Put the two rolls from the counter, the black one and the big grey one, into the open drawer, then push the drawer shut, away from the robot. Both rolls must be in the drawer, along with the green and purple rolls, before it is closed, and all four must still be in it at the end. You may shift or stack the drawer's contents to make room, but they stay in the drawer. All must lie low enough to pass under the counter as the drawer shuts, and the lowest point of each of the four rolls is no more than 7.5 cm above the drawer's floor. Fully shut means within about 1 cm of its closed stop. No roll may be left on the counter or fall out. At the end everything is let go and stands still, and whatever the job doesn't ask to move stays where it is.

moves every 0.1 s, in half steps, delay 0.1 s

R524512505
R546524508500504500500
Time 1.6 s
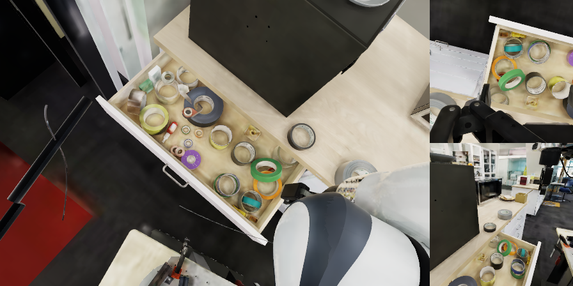C573 R566627246503600499411503545086e510544142

R593548515500506500500
R632566522500508500500
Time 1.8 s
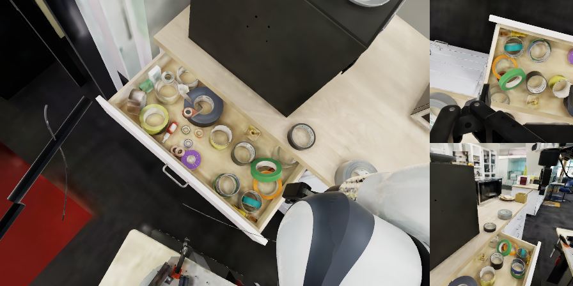C573 R569628247502600500411502546086e510544143

R663582524497508500493
R677588529497508500493
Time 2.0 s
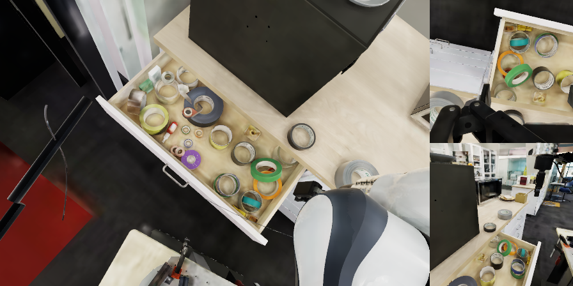C573 R577633248502600501413501549086e513542148

R683586537496508502491
R686586540494506501500
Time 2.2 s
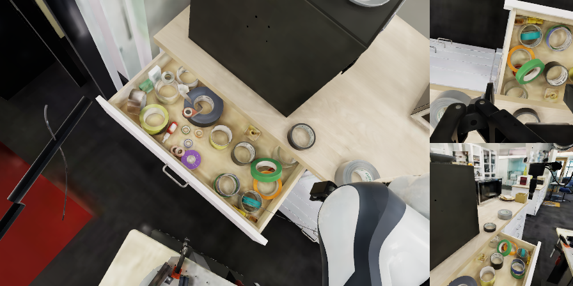C573 R592641249501600502415500552079e521540158

R686584543496506499500
R685586545496504499500
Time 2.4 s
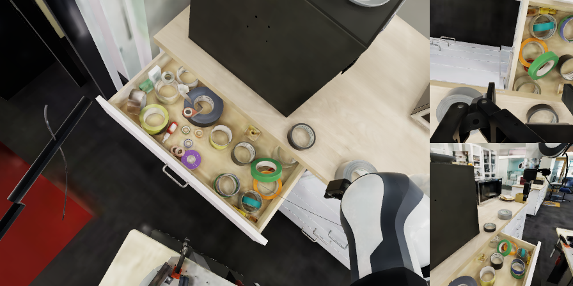C573 R601646250501600501415500553076e526540165

R684588547497504500500
R681592547499506502500
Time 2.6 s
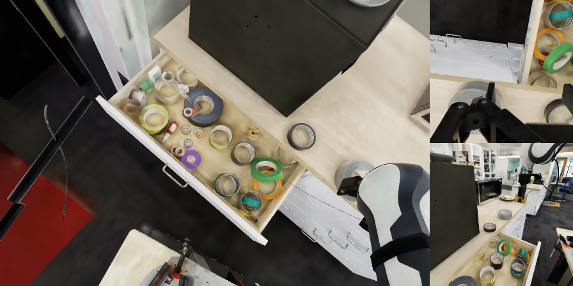C573 R613652252502600500416502555076e534541174

R680596549500506503493
R680600549500508503493
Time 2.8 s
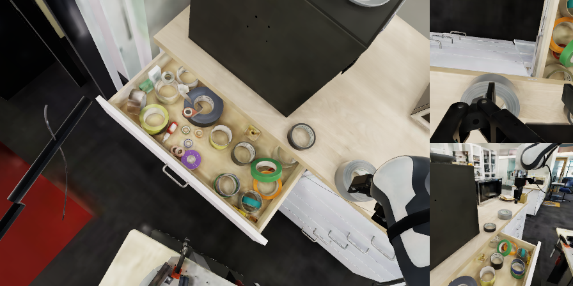C573 R625658254502600500418502557075e542544183

R675606548500508503491
R671612547500510503500
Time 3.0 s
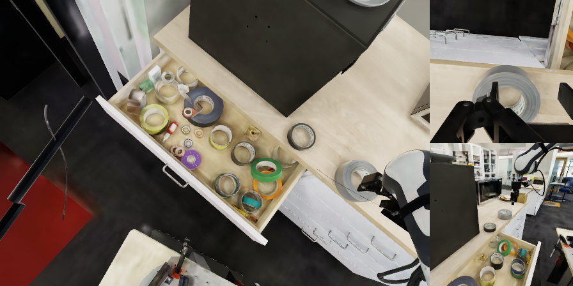C573 R637666256501600499419502559069e550549191

R646606544503510502494
R621598541503510502500
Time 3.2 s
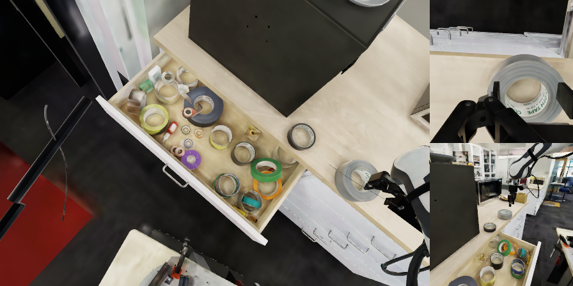C573 R650676258500600499421501562066e561558199

R581564534503506502500
R552532530
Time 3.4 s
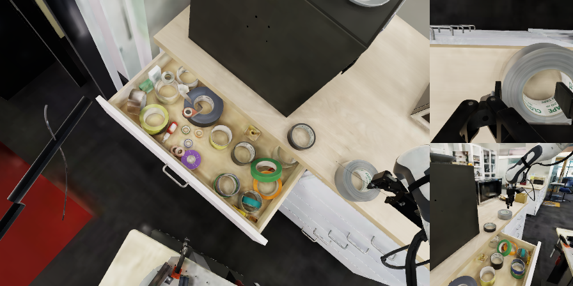C573 R655681259500600498423501564062e565562202

R530506527
R518492520
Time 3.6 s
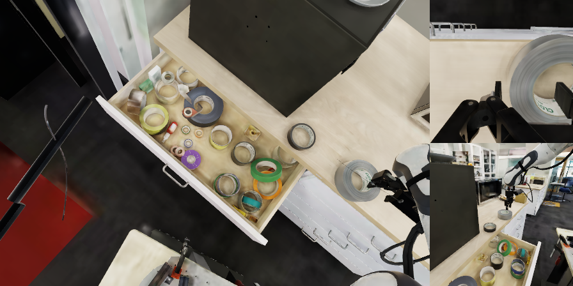C573 R659685260500600498423501564062e568566205

R511490515
R508492513
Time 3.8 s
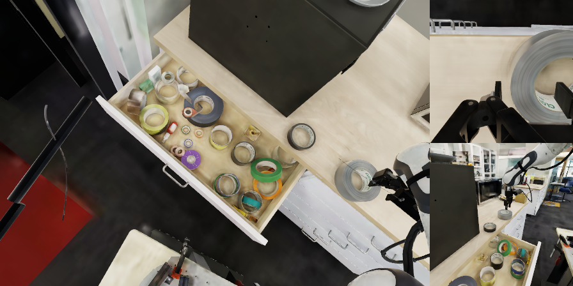C573 R660684261501600499423501564062e568567205

R506498509
R504502505
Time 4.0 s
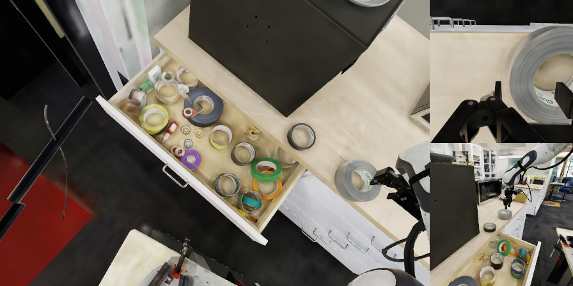C573 R660683262500600500423500564062e569567205

R502504501
R500504500
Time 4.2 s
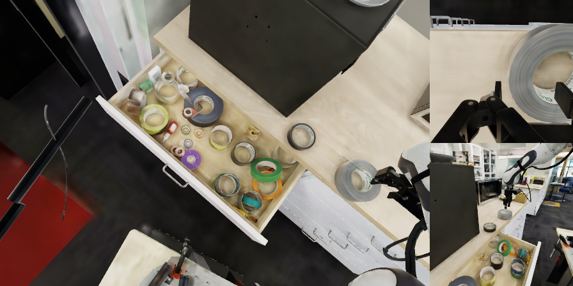C573 R660683262500600500423500564062e569567205

hold
hold
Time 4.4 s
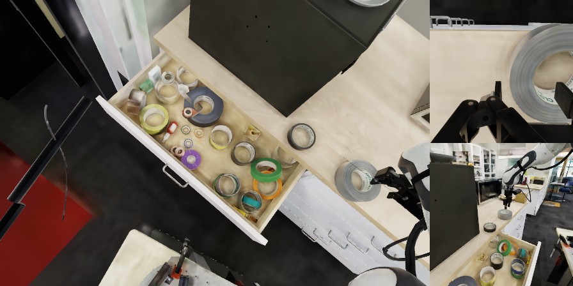C573 R661684262499600500423499564062e569568205

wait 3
R500518497
R500538497
R501566496
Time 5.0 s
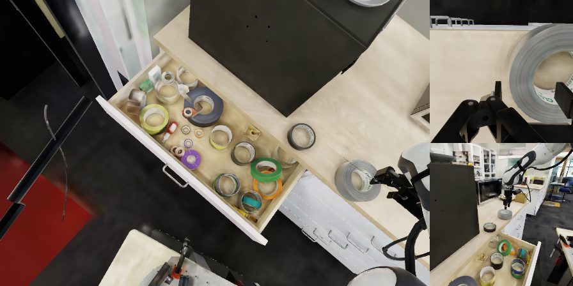C573 R660685262499600500423499564062e570568205

R504586498
R506580499
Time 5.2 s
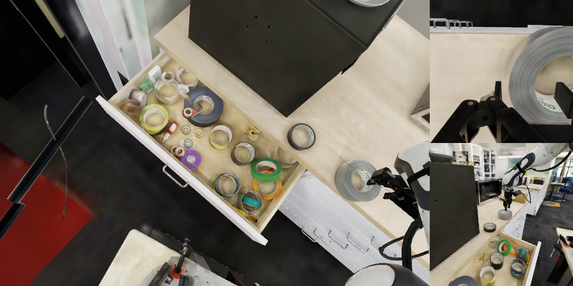C573 R660689262498600499423499564062e571570206

R507566500
R509538501502498494488
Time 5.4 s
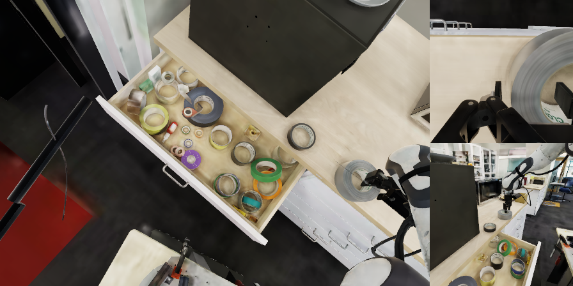C573 R660695261497600499423499564062e572572207

R509516504502498494488
R509502504504500495460
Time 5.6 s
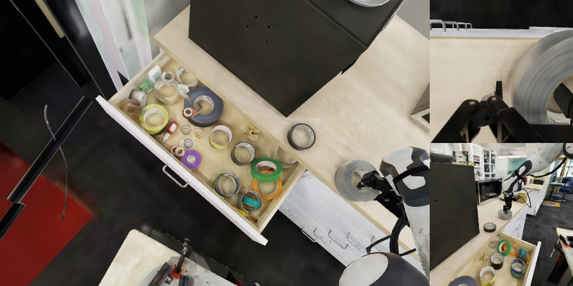C573 R660698261498600499423499564056e573574208

R506496505504500495460
R508496503504500495460
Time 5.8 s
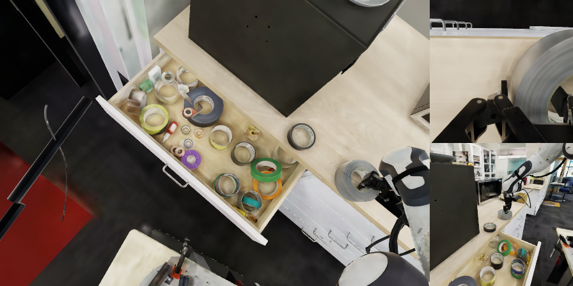C573 R660699261498600499423499564045e573574208

R505498504502500497460
R503498502502500497464
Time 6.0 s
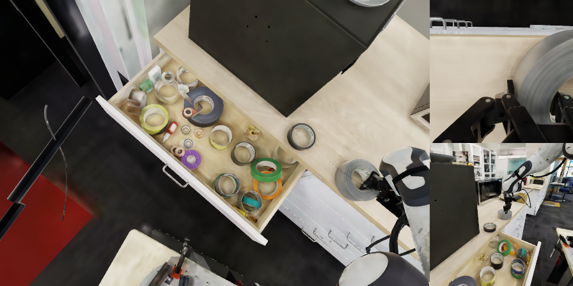C573 R660698261499600499423499564036e573574208

R502498501502500497464
R499472502501500498464
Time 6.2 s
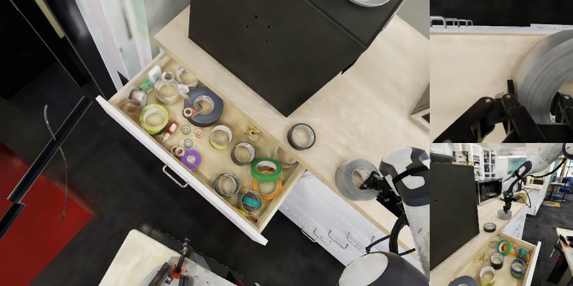C573 R661698262499600500423500564036e573574208

R496448499
R458414507
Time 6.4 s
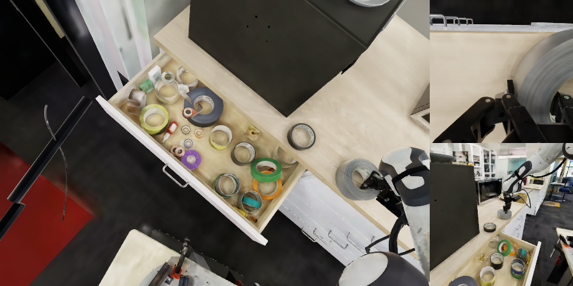C573 R661698262500600500423500564036e573574208

R422386515
R366400524
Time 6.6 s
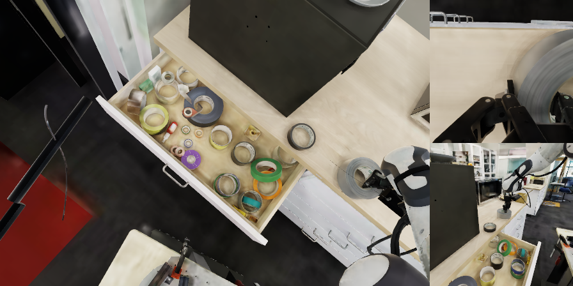C573 R661695263501600501423500563036e572572208

R322424527
R298454524493502503490
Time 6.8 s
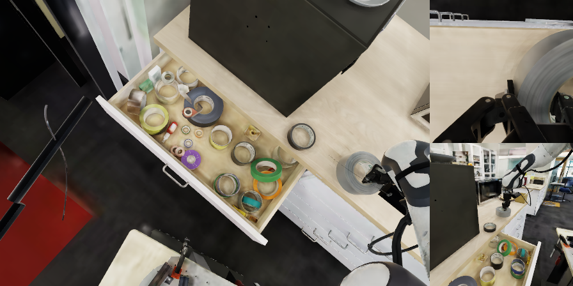C573 R654688267500600503422499563036e567567206

R294474519493502500490
R302482515495504496490
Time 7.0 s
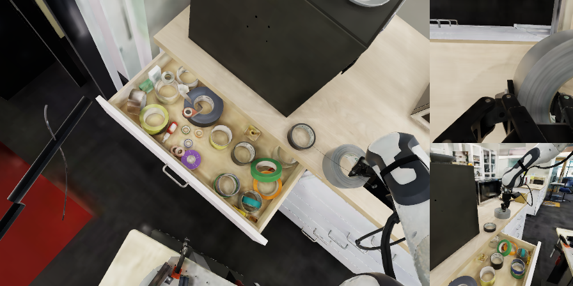C573 R639686272498600502422497562036e561562206

R309482512495504496490
R314480511496504495490
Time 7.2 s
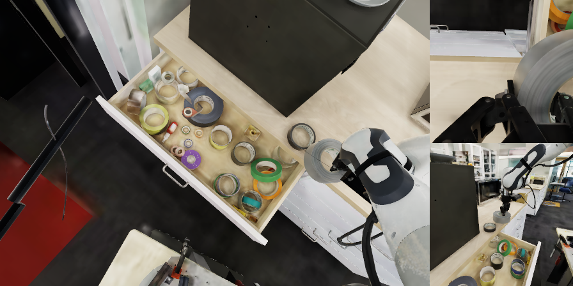C573 R620687276498600502422497562036e553557205

R319478512496504495490
R322476514496504495490
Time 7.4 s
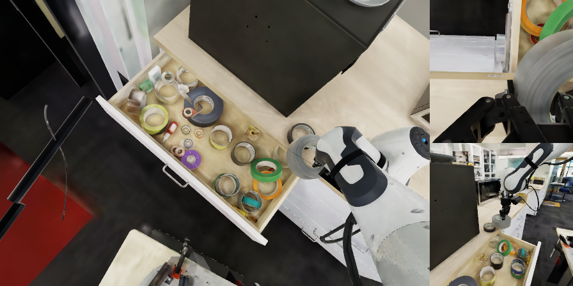C573 R610688279498600501422497562036e549555204

R323476515496504495490
R327478518497504493490
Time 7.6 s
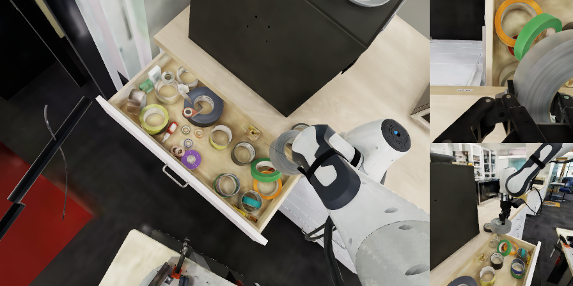C573 R592688282497600501422497562036e543552202

R328478519499504494490
R330480520499504494490
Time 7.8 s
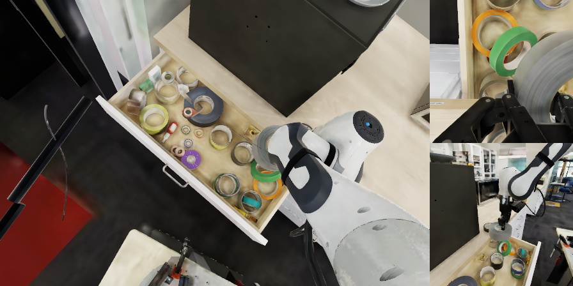C573 R582688285497600500422498562036e540551202

R332482521499504494490
R336494522497504493490
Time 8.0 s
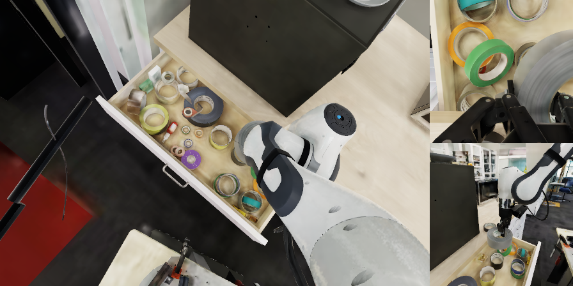C573 R568688288497600500422497562036e536550201

R339504524497504493490
R348530526500504493490
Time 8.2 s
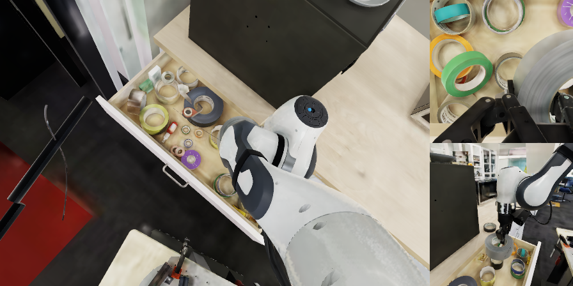C573 R550688291497600500422498562036e532550202

R356554529500504493490
R374590527499504494490
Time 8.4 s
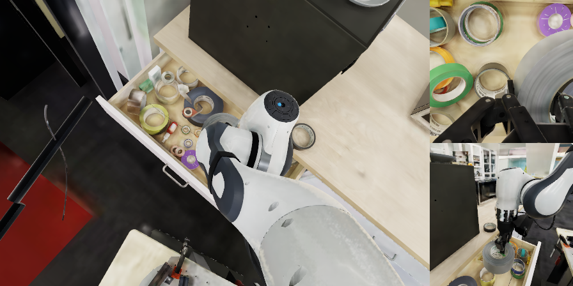C573 R541690293497600501422497562036e530550203

R387616527497504493490
R420618526497504493490
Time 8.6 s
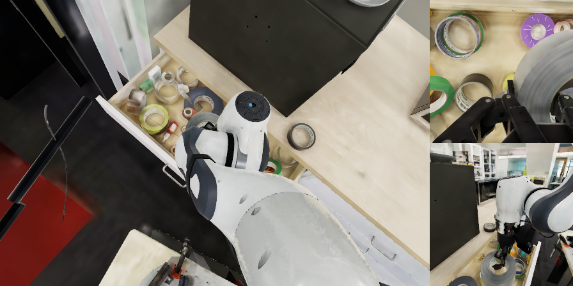C573 R530696294497600501422497563036e528553208

R443608528499504494490
R473570527
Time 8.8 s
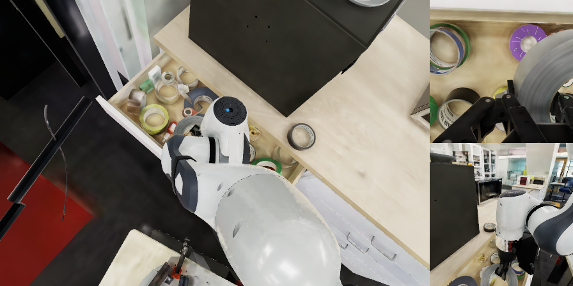C573 R521708295498600500422498563036e526558215

R495534524
R508506520499502494490
